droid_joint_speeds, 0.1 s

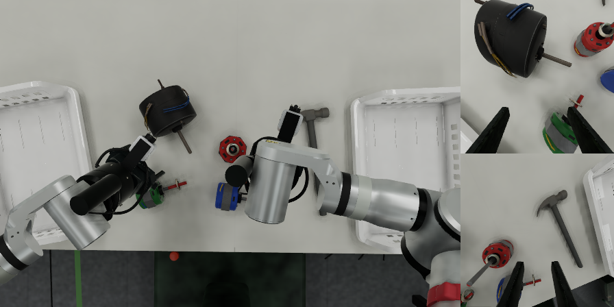R joints -63 -37 69 -102 -39 92 7, 308 -106 141, 17 -17 -97, -30 -95 12, 40. L joints -20 59 -42 -113 32 47 73, 282 213 102, 33 -25 -91, -61 -79 0, 89. Camera 303 -3 896, 1 1 -100, 2 -100 -1

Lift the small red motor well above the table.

[-0.15, 1.09, 0.11, 0.48, 0.70, 0.73, 1.19, 0.55, 0.00, 0.00, 0.00, 0.00, 0.00, 0.00, 0.00, 0.00]
